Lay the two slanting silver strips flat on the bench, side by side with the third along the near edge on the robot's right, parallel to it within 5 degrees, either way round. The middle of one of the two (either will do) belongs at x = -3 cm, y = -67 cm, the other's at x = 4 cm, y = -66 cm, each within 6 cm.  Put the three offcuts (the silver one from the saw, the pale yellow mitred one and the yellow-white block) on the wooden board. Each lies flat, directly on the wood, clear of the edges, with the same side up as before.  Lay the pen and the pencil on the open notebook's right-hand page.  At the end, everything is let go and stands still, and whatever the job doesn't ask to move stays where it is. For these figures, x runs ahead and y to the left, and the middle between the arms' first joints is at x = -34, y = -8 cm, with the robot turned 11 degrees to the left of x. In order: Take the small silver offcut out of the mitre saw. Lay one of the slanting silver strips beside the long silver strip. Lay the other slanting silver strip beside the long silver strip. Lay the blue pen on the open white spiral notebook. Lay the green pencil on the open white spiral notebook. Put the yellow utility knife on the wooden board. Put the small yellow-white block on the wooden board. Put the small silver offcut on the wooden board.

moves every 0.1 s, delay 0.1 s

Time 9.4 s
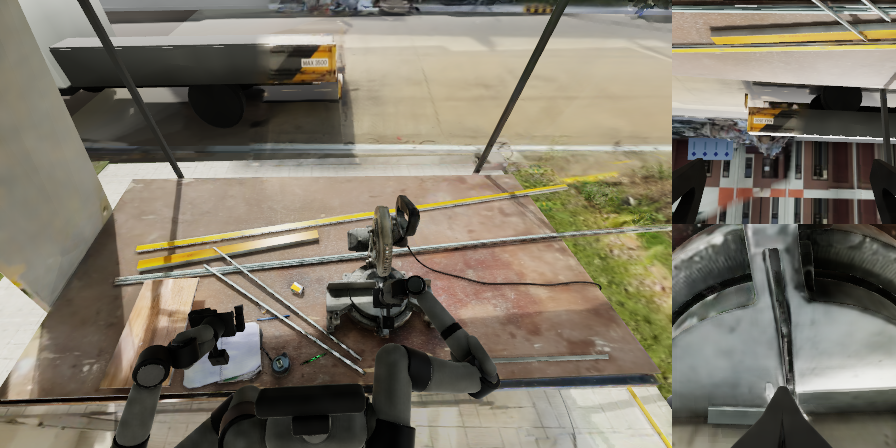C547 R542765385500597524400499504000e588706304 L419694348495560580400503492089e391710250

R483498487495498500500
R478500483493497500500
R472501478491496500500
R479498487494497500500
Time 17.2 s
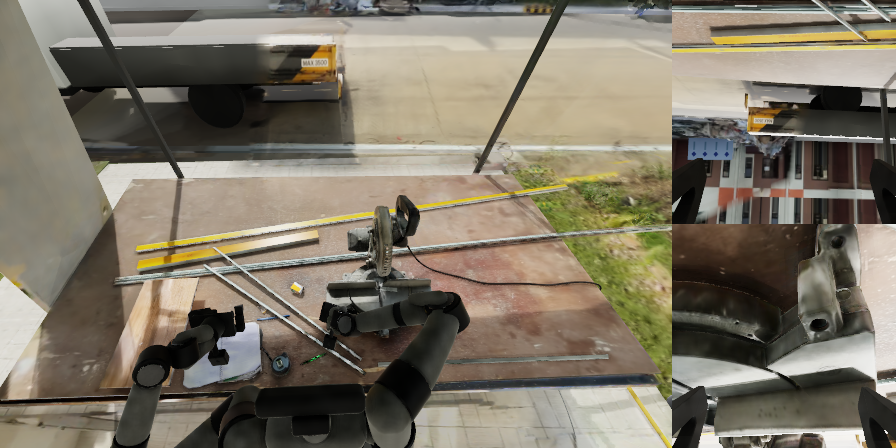C547 R502761373516587546405500531079e563663326 L419694348495560580400503492089e391710250

R537497509500495500500
R528497508501497499500
R529499510501498498500
R531500511500496499500
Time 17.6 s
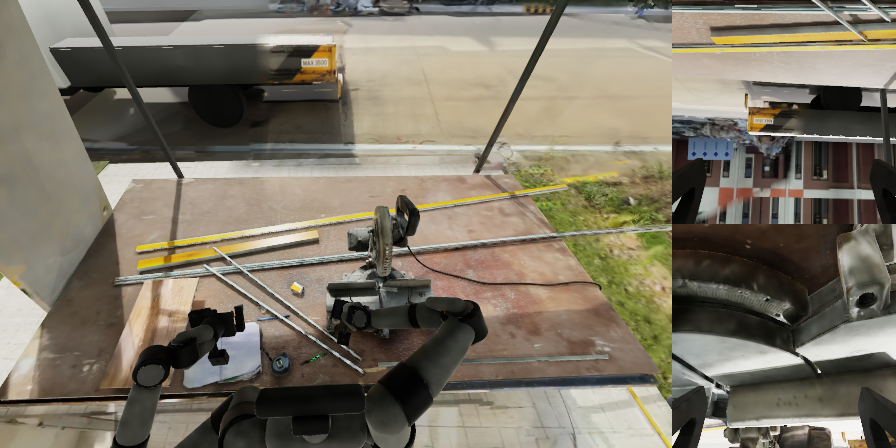C547 R512759377512587548403499525079e570660319 L419694348495560580400503492089e391710250

R537499514500496499500
R530500511
R526500512500498499500e510502491
R528501514500497499500e510504491
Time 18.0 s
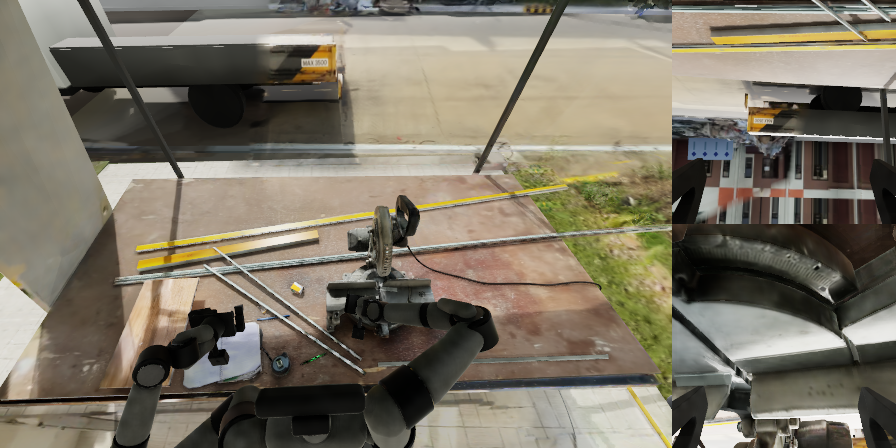C547 R523759382510587549402500521079e573658315 L419694348495560580400503492089e391710250

R537501518500499499500
R528503510
R523501512500498500500
R526501515500496500500
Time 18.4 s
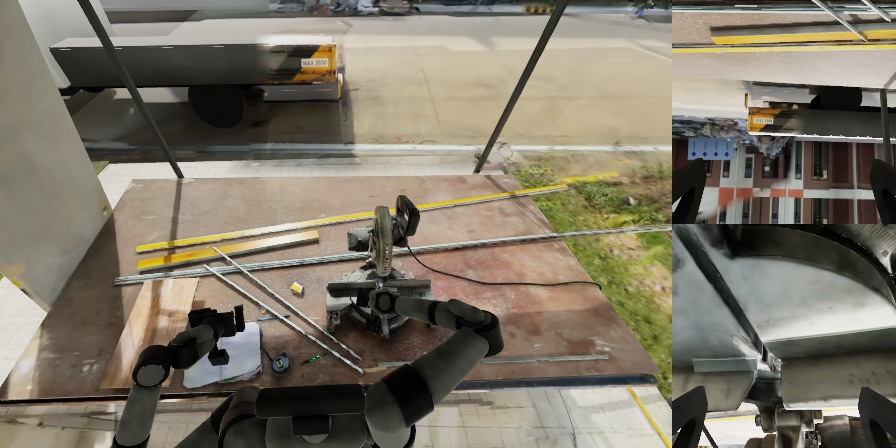C547 R534759389509586549402500518079e575659313 L419694348495560580400503492089e391710250

R536502518
R527501511
R519504509499498499500
R518506510499497500500
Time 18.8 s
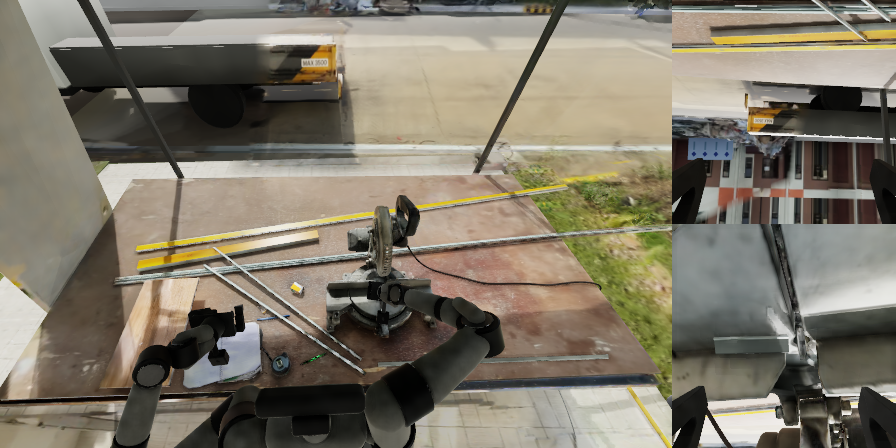C547 R544759396508586550401500516079e576659313 L419694348495560580400503492089e391710250

R521506512e504510502
R514505508e504509502
R511506504498499500500
R512507501
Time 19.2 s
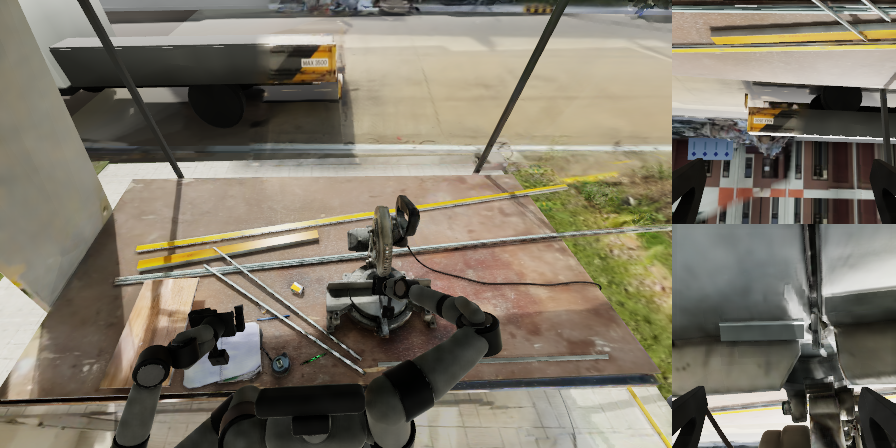C547 R549760401506586551401499514079e576662314 L419694348495560580400503492089e391710250

R509504503499499499500
R503501502
R501504501
R499507502
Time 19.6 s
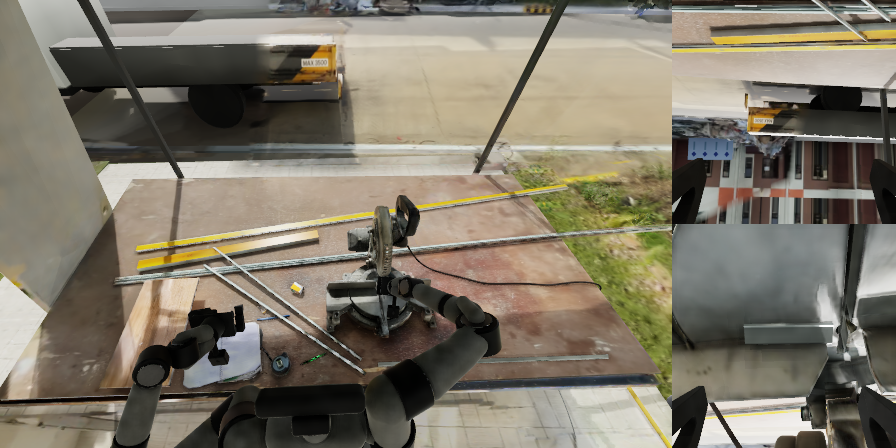C547 R553761402507586550401500514079e576663315 L419694348495560580400503492089e391710250

R500509502
R499509502
R499506501
R499502501
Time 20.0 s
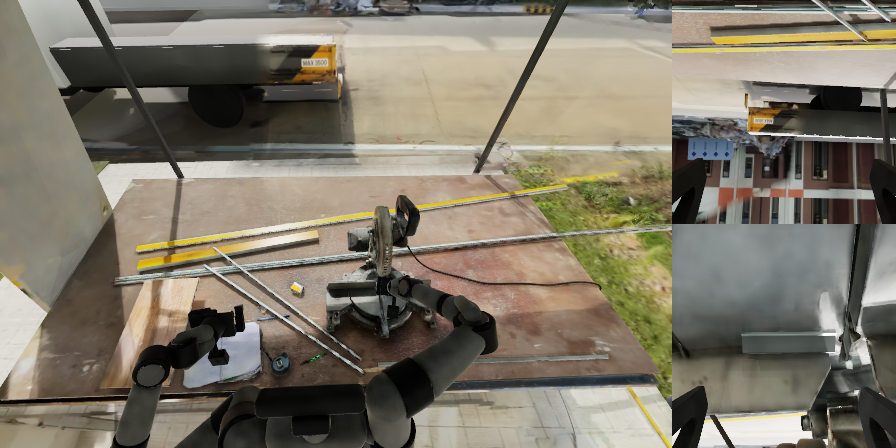C547 R553763403507587550401500514079e576664316 L419694348495560580400503492089e391710250

hold
hold
hold
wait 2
R500502498
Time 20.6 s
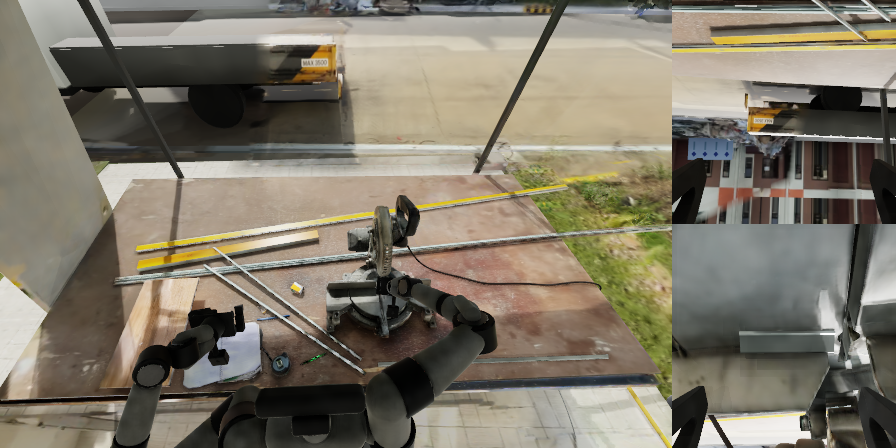C547 R553763403507586550401500514079e576664316 L419694348495560580400503492089e391710250

hold
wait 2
R500509505500499500500
R500516509
R499518509
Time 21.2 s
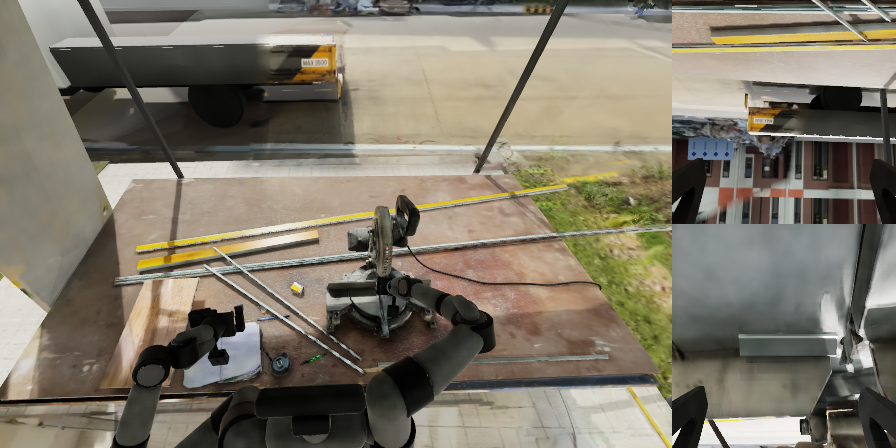C547 R554765405507586550401500513079e575666318 L419694348495560580400503492089e391710250

R497515507500499500500
R499510508
R500508507500499500500
R499504504
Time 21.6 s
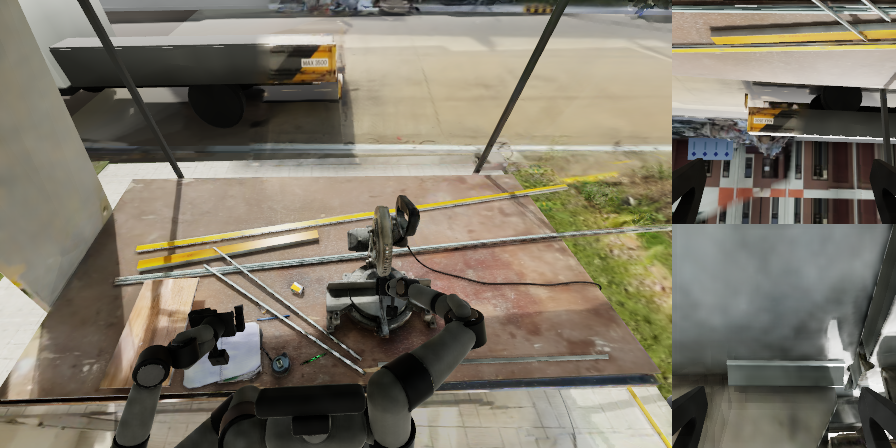C547 R553771407507587550401501512079e573670321 L419694348495560580400503492089e391710250

R499504503
R499505503
R500507504
R499504503
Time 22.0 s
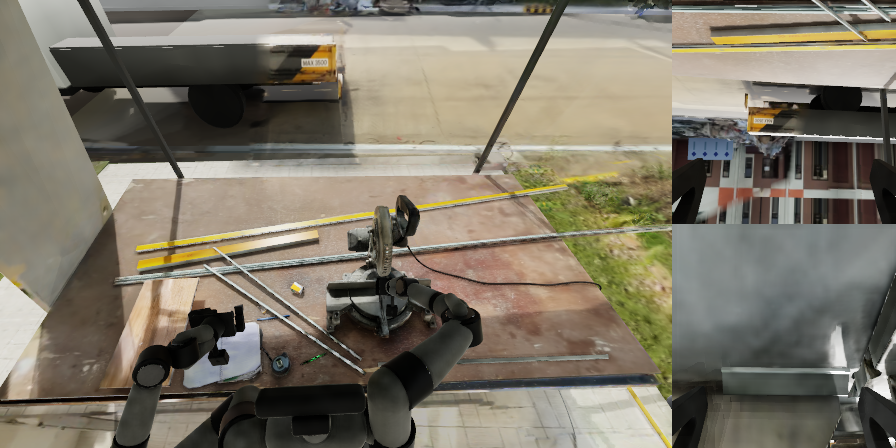C547 R554773409506587549401501511079e573672323 L419694348495560580400503492089e391710250

R499503502
R499503502
R500502502
hold
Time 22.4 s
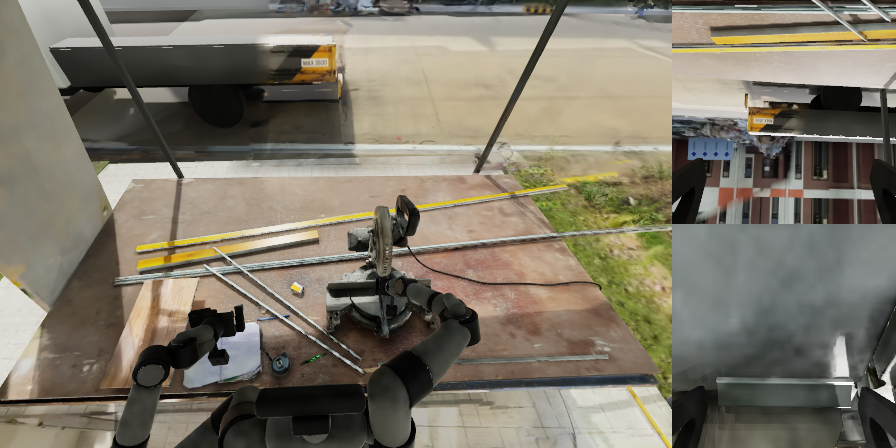C547 R553774409506587549401501511079e572673323 L419694348495560580400503492089e391710250

hold
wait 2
R500499501500500500494
R500499501500500500494
R500500500500500500488
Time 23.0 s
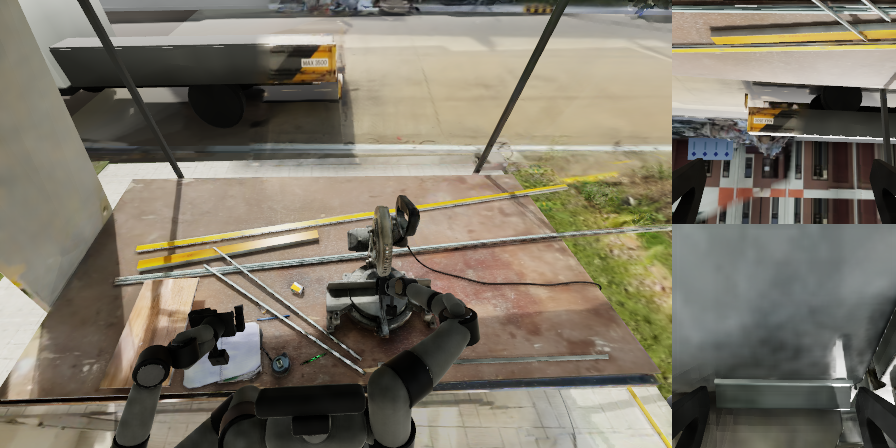C547 R553775410506587549401501511075e572673324 L419694348495560580400503492089e391710250

R500500500500500501488
R500500500501500500488
R501500500500500500488
R501500500500500500494
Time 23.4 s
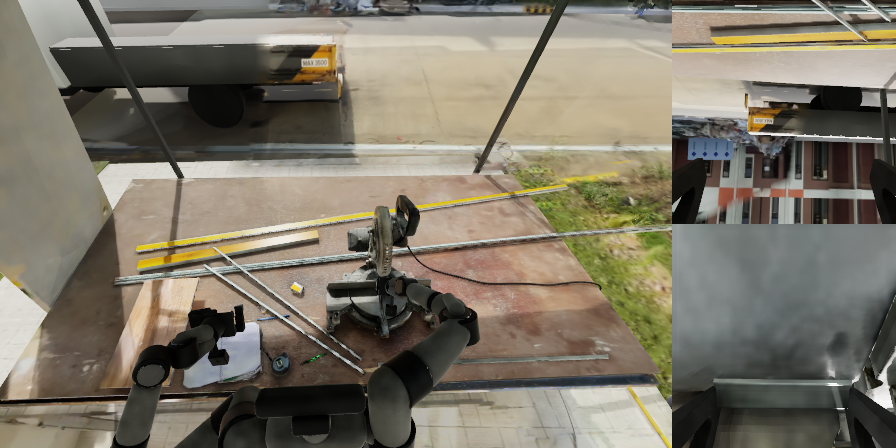C547 R553774410505587549401500511065e572673324 L419694348495560580400503492089e391710250

R501500500500500500494
R499479488500500500494
R498458476500500500504
R501465484
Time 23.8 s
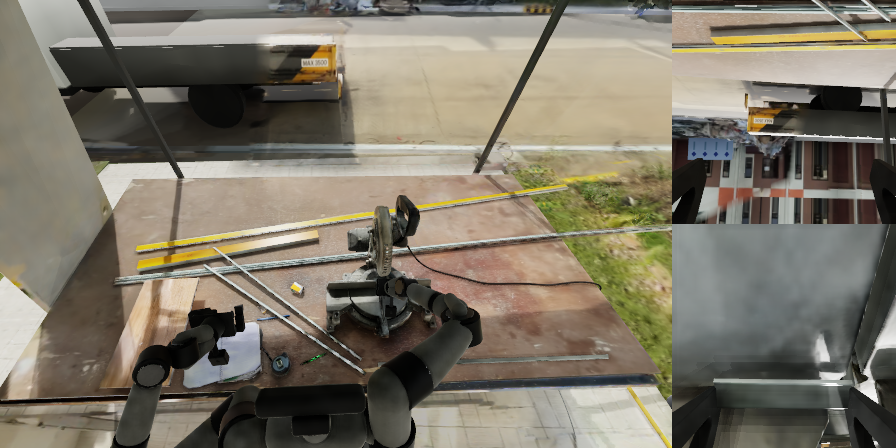C547 R551771406504587549400499510065e573671322 L419694348495560580400503492089e391710250

R508485497
R505502497
R503503498
R502503497
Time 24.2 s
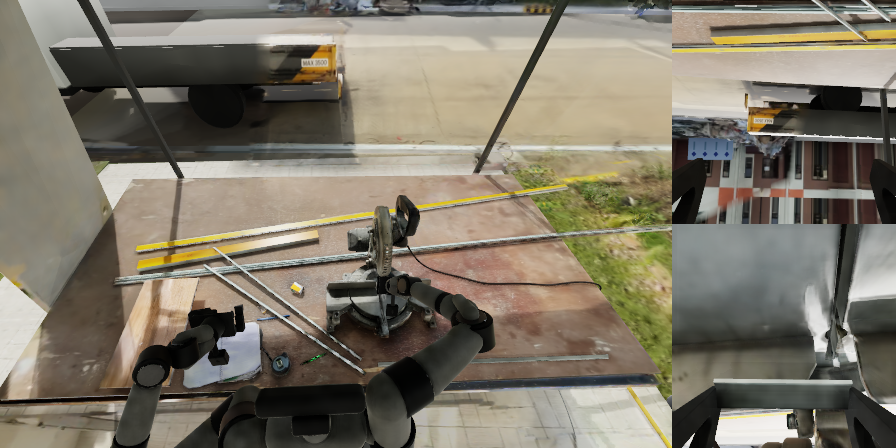C547 R551763405504586550400499509065e575665317 L419694348495560580400503492089e391710250

R502502498
R501501499
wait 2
R490500489499505500500
R480501478498509500500
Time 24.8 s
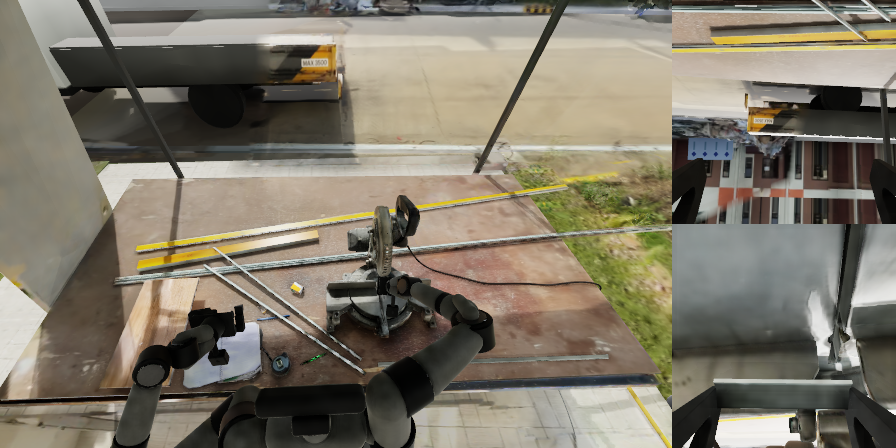C547 R552764404506587549401500512065e575665317 L419694348495560580400503492089e391710250

R470500472498509501500
R480496484500506501500
R483495485499506501500
R481497480499509500500
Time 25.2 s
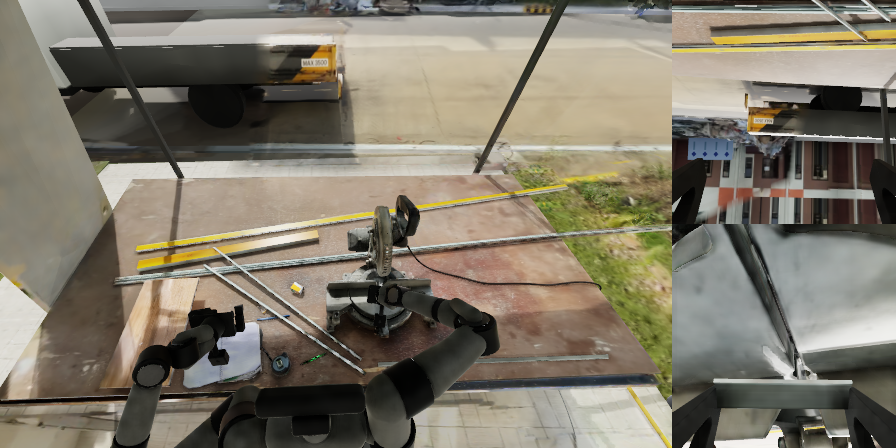C547 R543765394511589545403500523065e576664315 L419694348495560580400503492089e391710250

R473498474498510501500e506504494
R479499481499506502500e505505496
R482499483499507502500
R481499480499510500500
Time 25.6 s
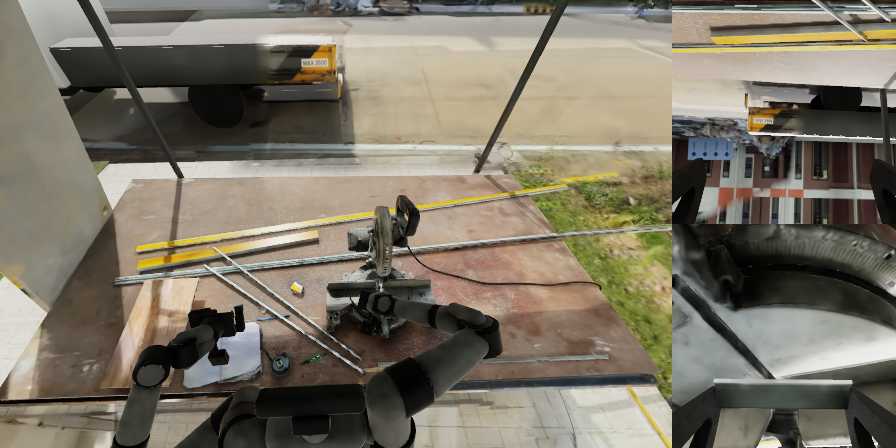C547 R535765385515590542406500534065e578665314 L419694348495560580400503492089e391710250

R469499475498509502500
R475500482498505502500
R476500484499505502500
R472500482499507501500
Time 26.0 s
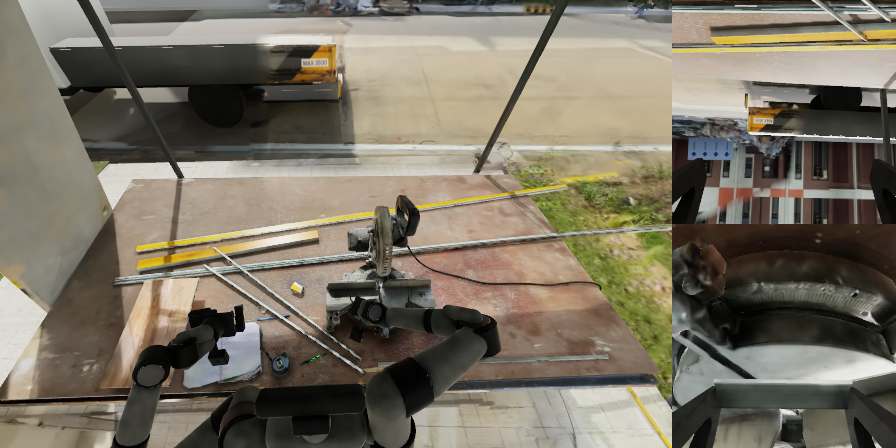C547 R528764377520590538411501546065e577666315 L419694348495560580400503492089e391710250

R462501477497507502500e495518513
R470501484498504502500e497516510
R472501489500504502500
R468500490500506502500
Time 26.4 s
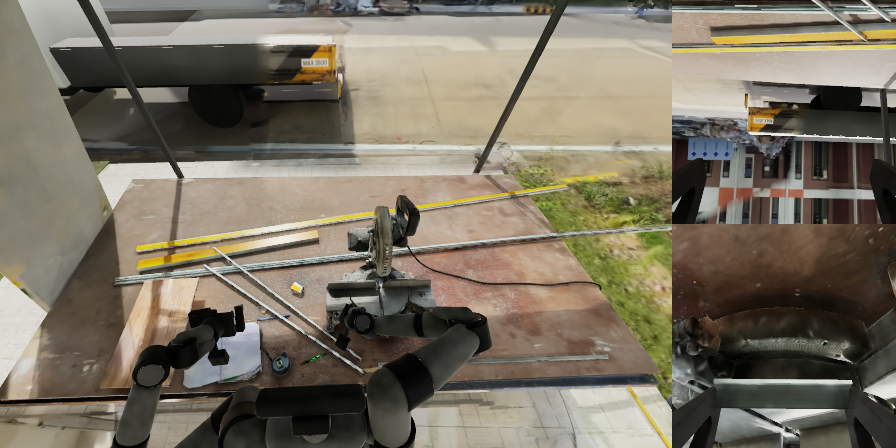C547 R518766369523592532416502555065e575671319 L419694348495560580400503492089e391710250

R459500486499505503500
R467501487499503502500
R470501492500503502500
R465502493500503502500
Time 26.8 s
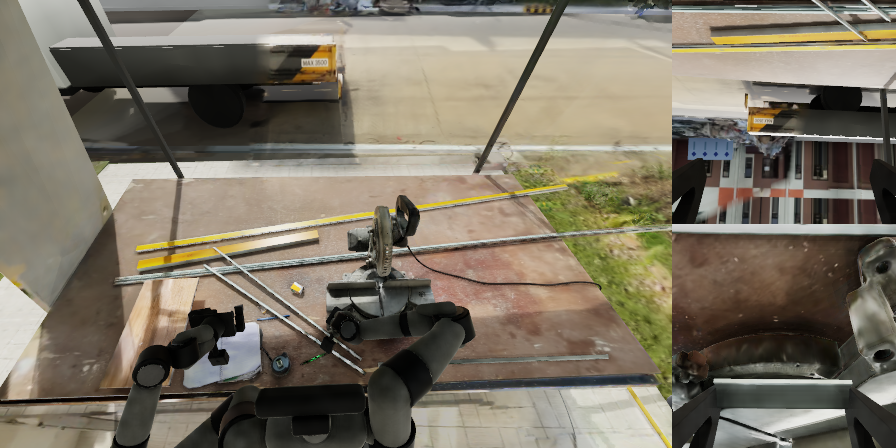C547 R507766365524592530421501562065e569677326 L419694348495560580400503492089e391710250

R458502492499503502500
R469501496
R470501500500502501500
R466501503
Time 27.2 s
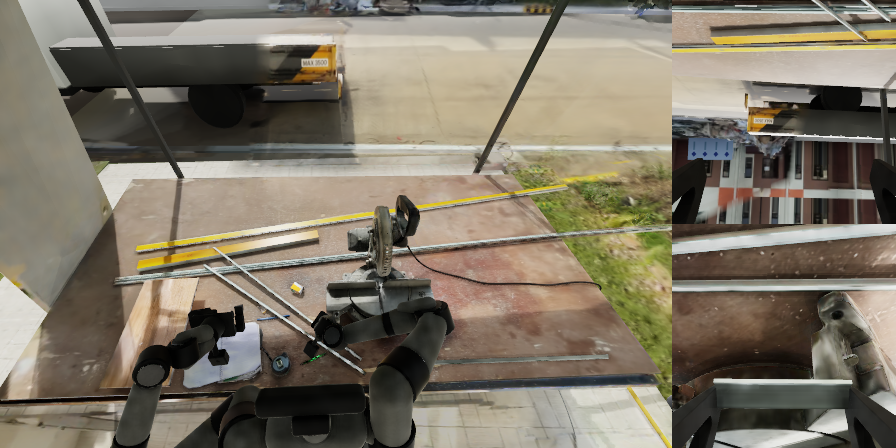C547 R495768361524593526424502565065e559683333 L419694348495560580400503492089e391710250

R458501504501502502500
R466499502
R469501505e470499512
R466502508e465498512
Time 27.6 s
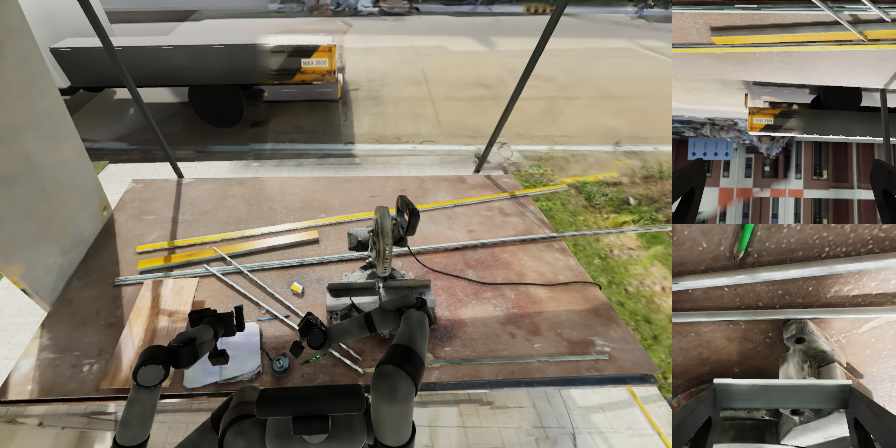C547 R483769361525594525426502567065e548687338 L419694348495560580400503492089e391710250

R459500512502500502500
R466499505
R469502506
R467507506e466503505
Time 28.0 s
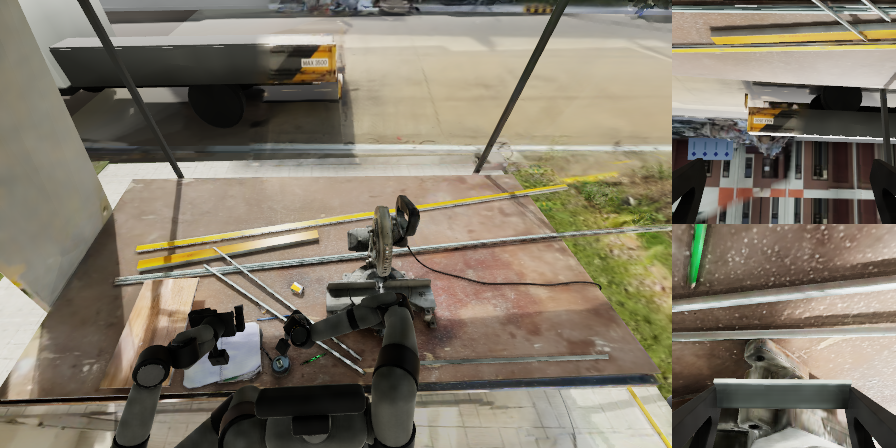C547 R471771364524594526426501567065e536688341 L419694348495560580400503492089e391710250

R460507507e460503504
R465501506502499502500
R470507504
R469515505
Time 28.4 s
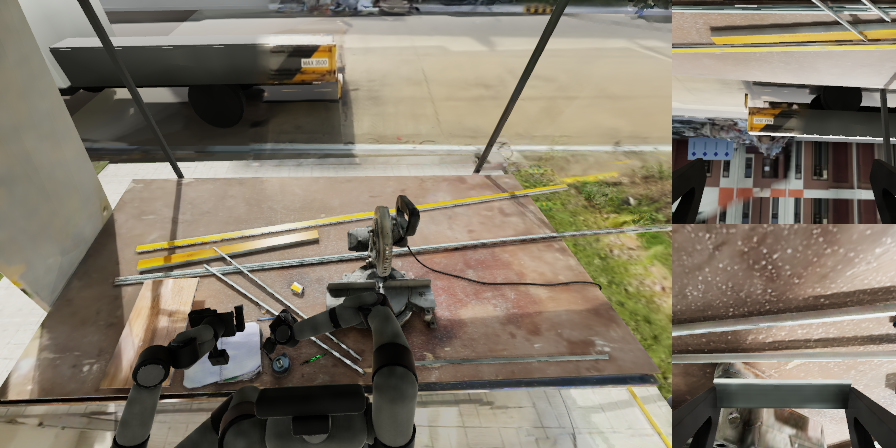C547 R459774366525593525427502568065e524691341 L419694348495560580400503492089e391710250

R466518507
R470510501500498503500e474506497
R480514499500498503500e483506496
R491520502
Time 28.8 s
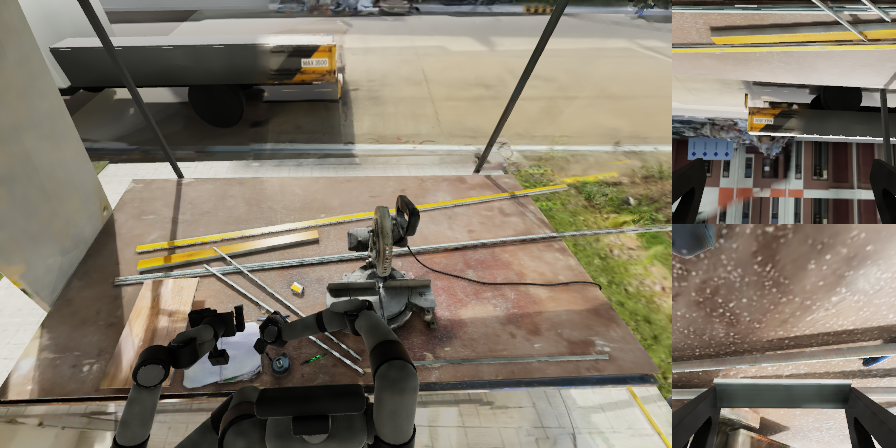C547 R450781367525594523428502570065e515696340 L419694348495560580400503492089e391710250

R494523501
R494518499
R491512500
R492510500
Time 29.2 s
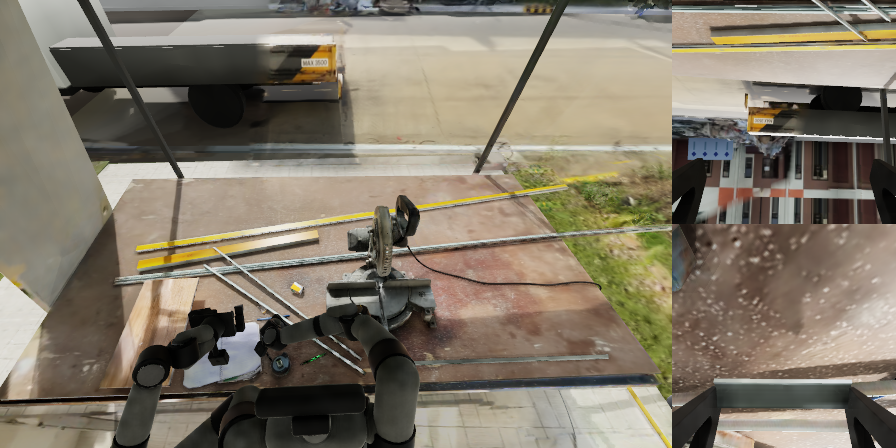C547 R449789367525594523428502570065e512701338 L419694348495560580400503492089e391710250

R494508501
R494504501
R495504501
R495505501
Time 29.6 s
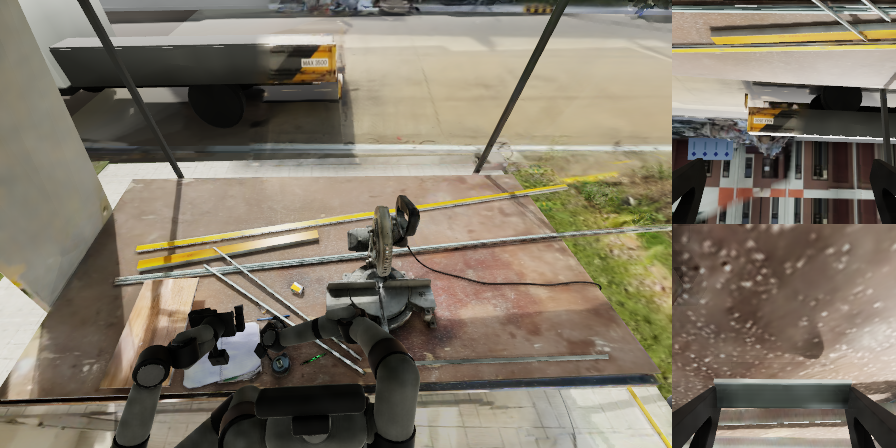C547 R449792367525594523428502570065e510703337 L419694348495560580400503492089e391710250

R496507501
R495506501
R495503501
R495500501
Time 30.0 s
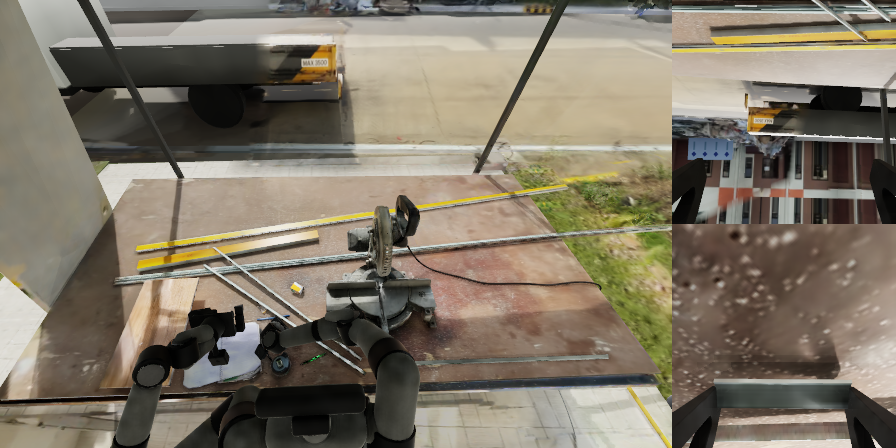C547 R449795367525594523428502570065e510705336 L419694348495560580400503492089e391710250

R496499502
R496499502
R496499502
R496499501
R497499500
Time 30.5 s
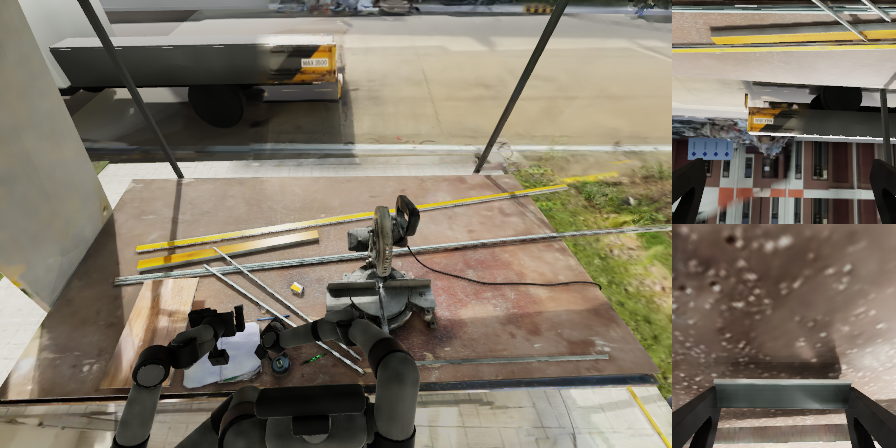C547 R448795367525594524428501569065e510705336 L419694348495560580400503492089e391710250

R498499500
hold
hold
R499500500500500500517
R499500500500500500517
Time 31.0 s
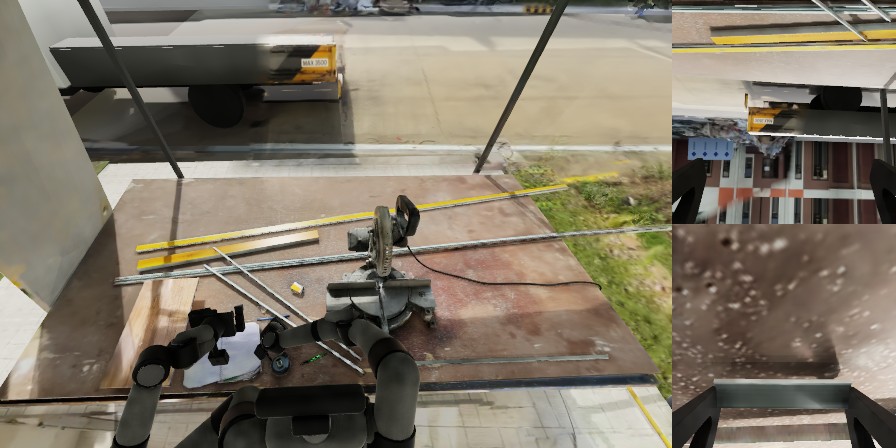C547 R448795367524594524427501569067e509705336 L419694348495560580400503492089e391710250

R500500500500500500512
hold
hold
hold
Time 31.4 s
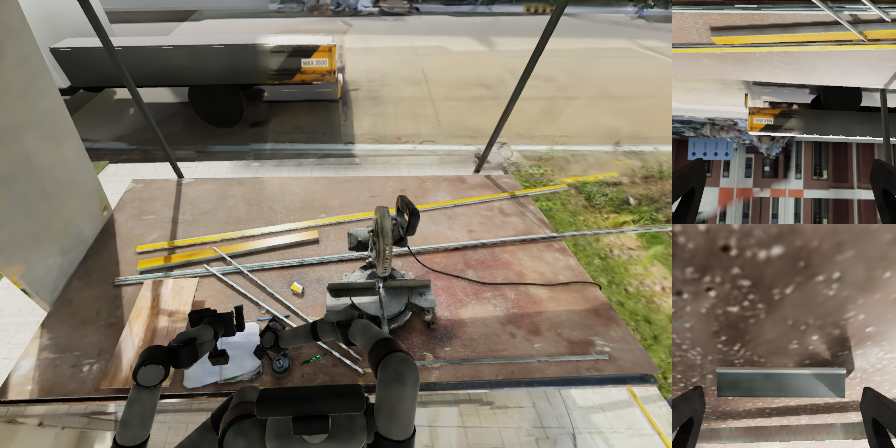C547 R447794367524594524427501569081e510703337 L419694348495560580400503492089e391710250

hold
R501477501499502500500
R502454501497503500500
R503455503492509499500
R507472505489514498500
R511489502486517497500
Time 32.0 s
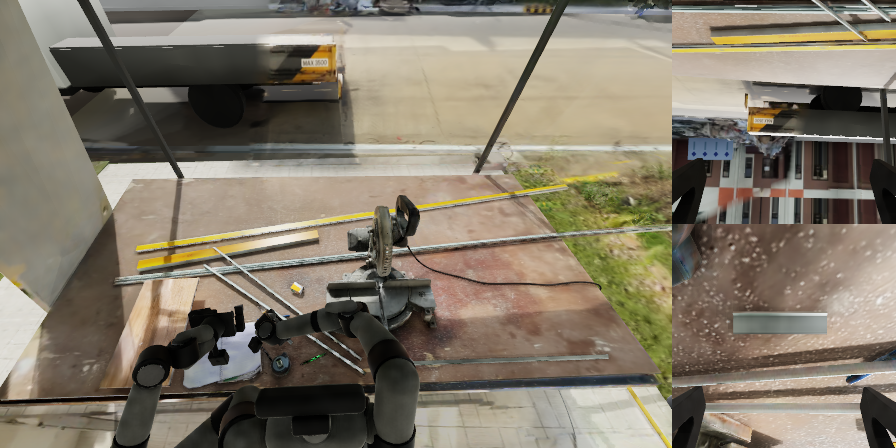C547 R446781367525595516431506572081e511697339 L419694348495560580400503492089e391710250

R509494501485516498500
R505496501486516500500e491490501
R501497497485515502500e489490500
R499495502488515502500
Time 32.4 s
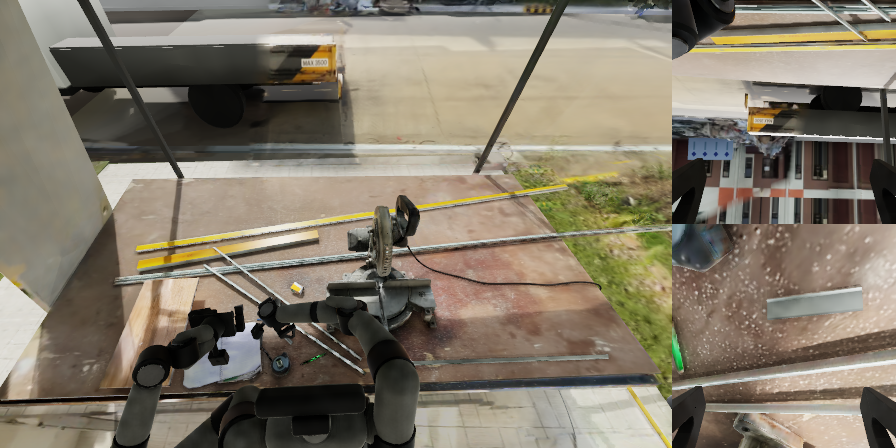C547 R451779368529595489451525584081e509695340 L419694348495560580400503492089e391710250

R500496502488516503500
R500499499487516504500
R500501499488517505500e494497500
R499500500490518506500e496496500
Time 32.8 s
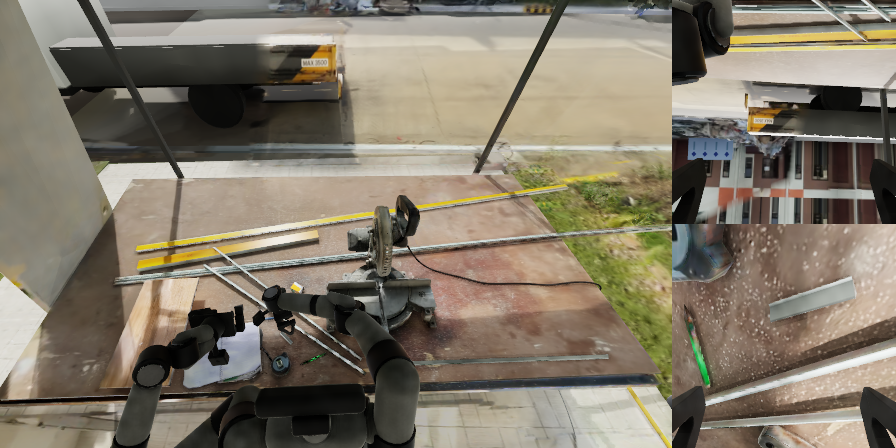C547 R452779369520593468469537588081e507694340 L419694348495560580400503492089e391710250

R496498505494517507500
R494497507496519508500
R497501507497520507500
R499503509499520507500
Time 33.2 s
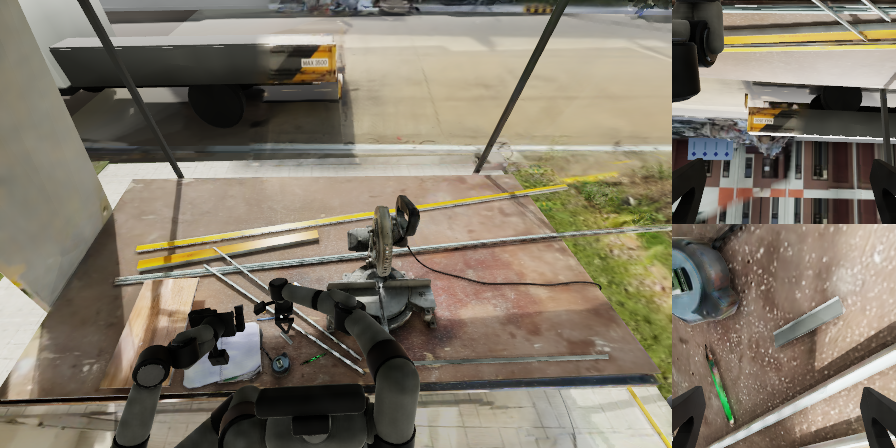C547 R449778371501591458486542590081e508694340 L419694348495560580400503492089e391710250

R497502509501520508500
R492500509504518508500
R493501510505518507500
R492502510507518507500
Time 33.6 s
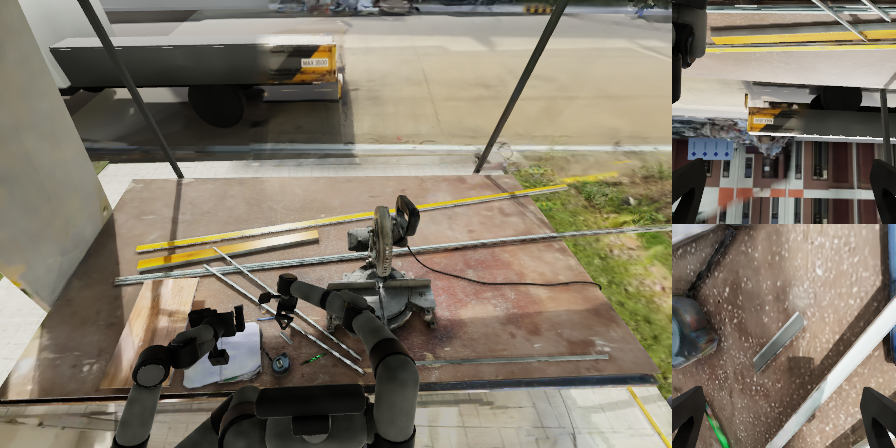C547 R446778376481592465506537593081e514700341 L419694348495560580400503492089e391710250

R492503511508517507500
R492503510509516506500
R492503511510516505500
R490503510510516505500
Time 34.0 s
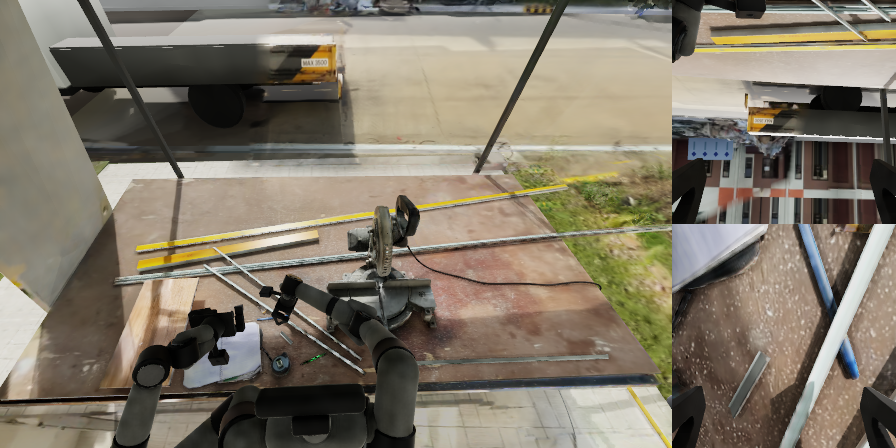C547 R442779381466593485525524594081e519711339 L419694348495560580400503492089e391710250

R490503510511516504500
R489504510511515503500e492529483
R486502509511513503500e489523484
R489499506507508503500
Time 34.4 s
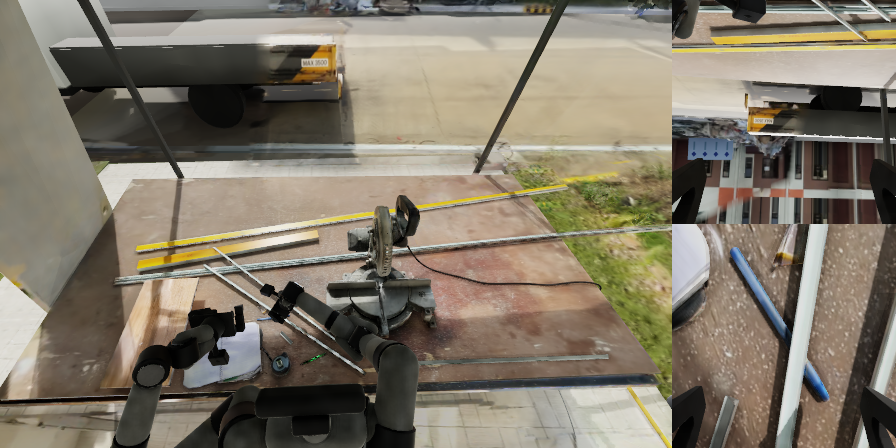C547 R439781386462592509544509589081e518723332 L419694348495560580400503492089e391710250

R489499505504505503500
R493502507503504502500
R492501506503504502500
R496505505503504501500
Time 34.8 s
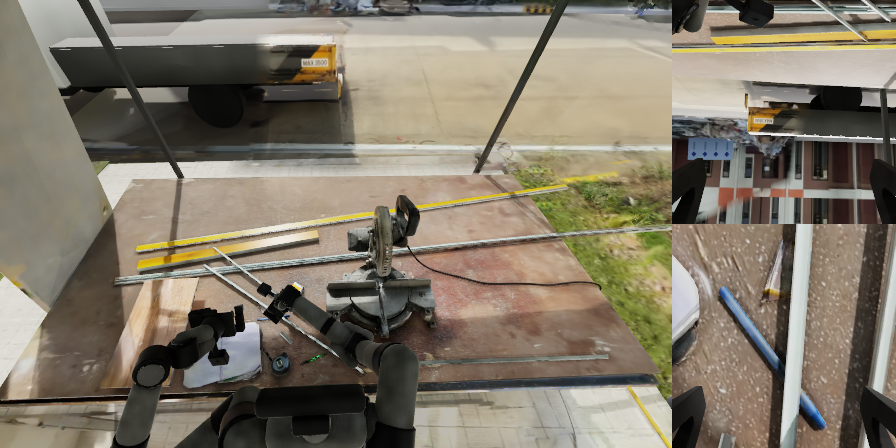C547 R435781389459589519549504587081e515727329 L419694348495560580400503492089e391710250

R496505505502504501500
R496504505502503501500
R495503505503503501500
R496502503502503500500
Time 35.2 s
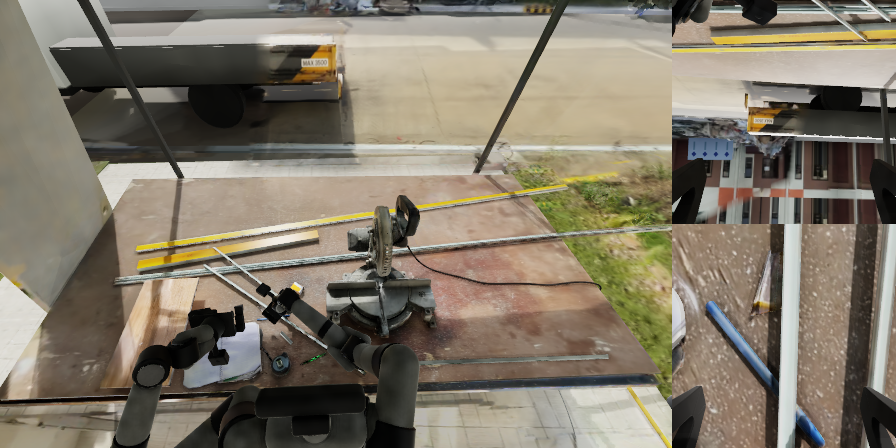C547 R433783390460588525553500585081e513729327 L419694348495560580400503492089e391710250

R499501501
hold
R501499502
R501499502
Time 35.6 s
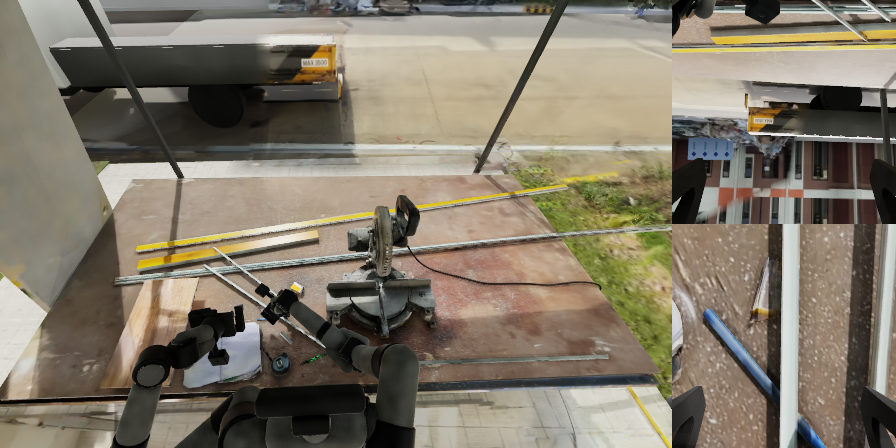C547 R432784390460588527554499584081e512729326 L419694348495560580400503492089e391710250

R501500502
hold
hold
hold
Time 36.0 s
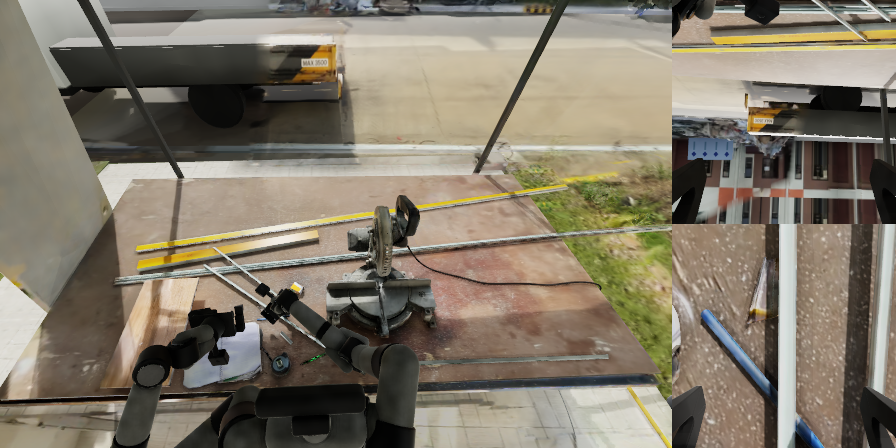C547 R432784391460588527555500584081e512729326 L419694348495560580400503492089e391710250

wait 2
R499502501500499500460
R498503502500499500460
R497504502500499501460
R495502503500499501479
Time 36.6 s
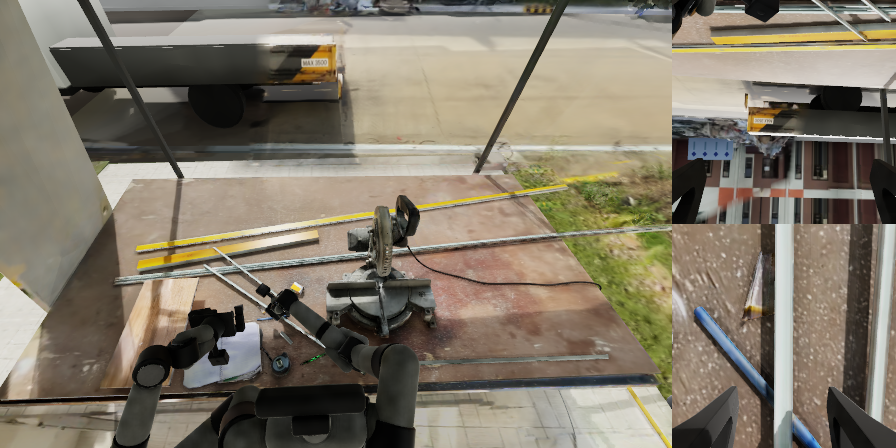C547 R433785391461588527555499584038e511729327 L419694348495560580400503492089e391710250

R495503502500499501495
R494502502
R494502502
R495503502
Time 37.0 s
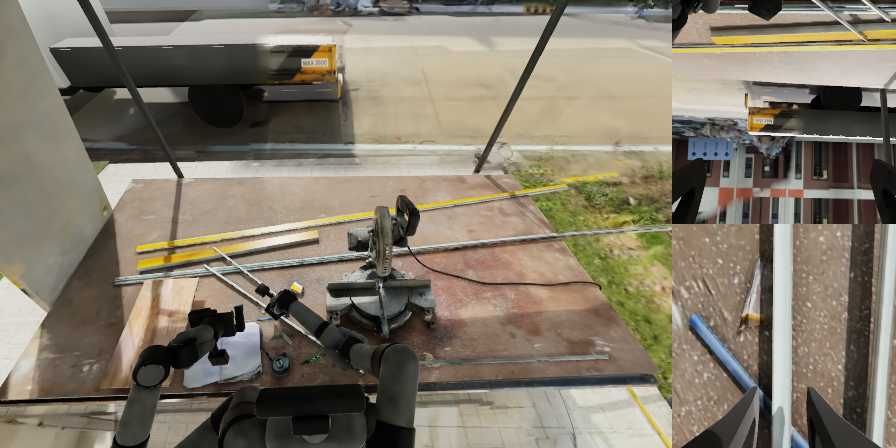C547 R431787392461588527555499584025e510728327 L419694348495560580400503492089e391710250

R493506504
R492509505
R492507503
R493505503
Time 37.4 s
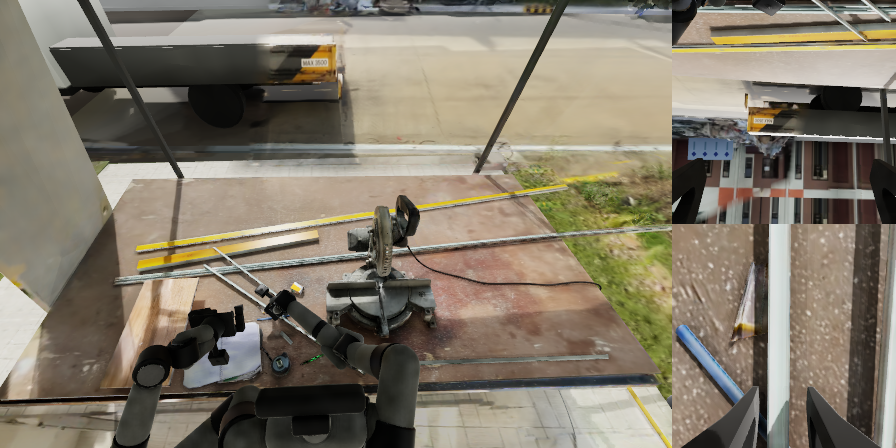C547 R430790394461588527555499584025e507726328 L419694348495560580400503492089e391710250

R493504503
R494505502
R494504501
R494503501
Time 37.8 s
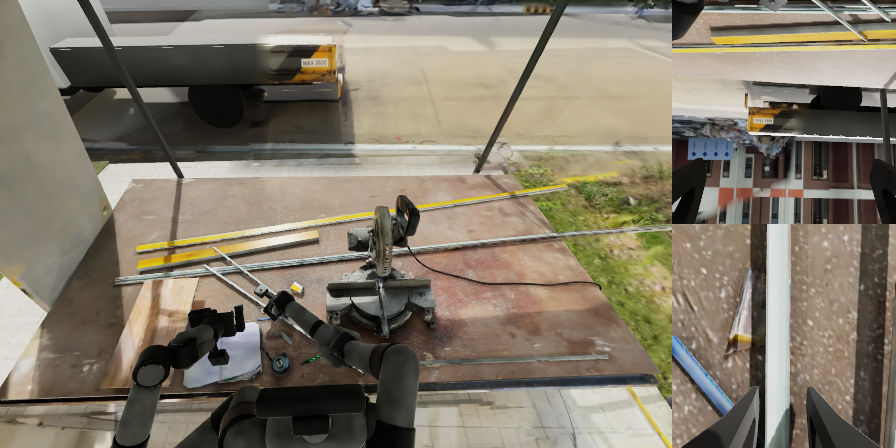C547 R428793395461588527555499584025e504725328 L419694348495560580400503492089e391710250

R494502502
R495502501
R496501501
R497500500
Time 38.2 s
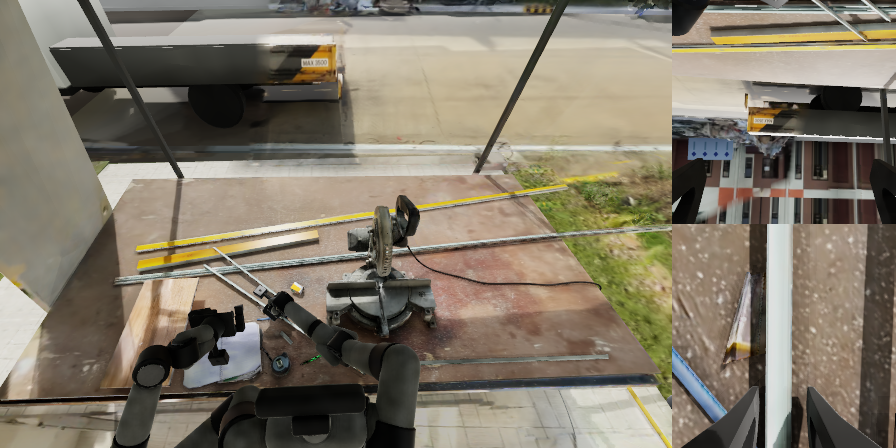C547 R427795396461588527555499584025e503723329 L419694348495560580400503492089e391710250

R497499500
R497499500
R498499500
R498498500
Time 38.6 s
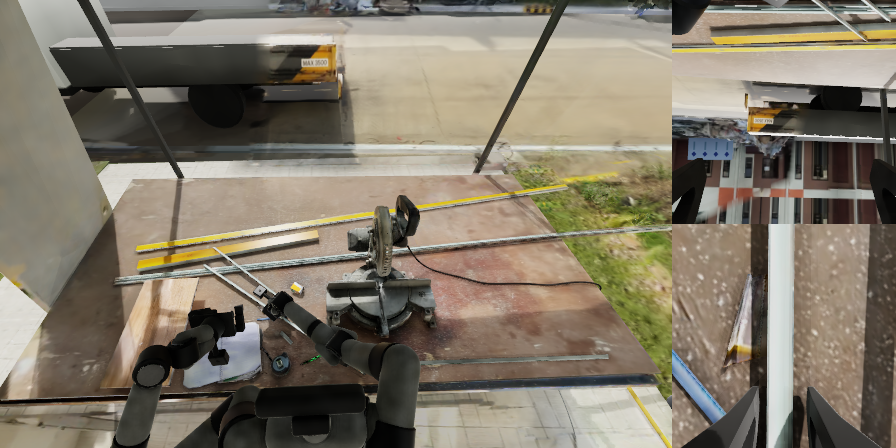C547 R427795395460588527555499584025e502723329 L419694348495560580400503492089e391710250

hold
hold
R500500500499499500475
R500500500500499500475
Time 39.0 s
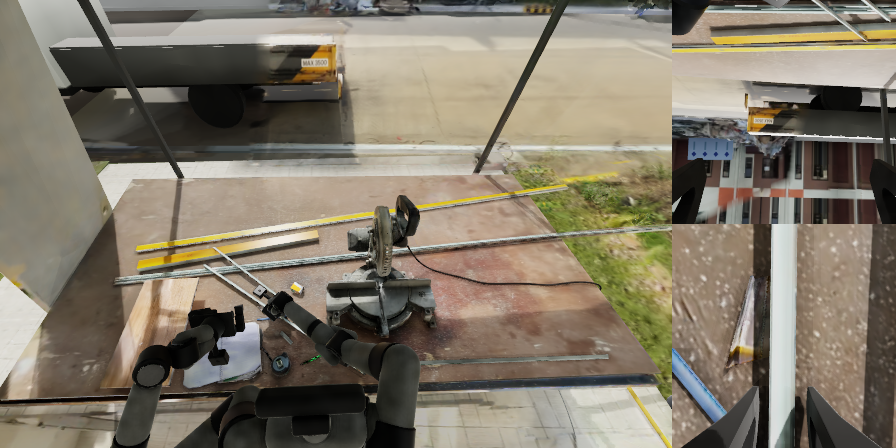C547 R427795395460588526554500584018e502723329 L419694348495560580400503492089e391710250

R500500501500500500489
R500501500500500500489
R500500500500500500489
R501476500
R501452499
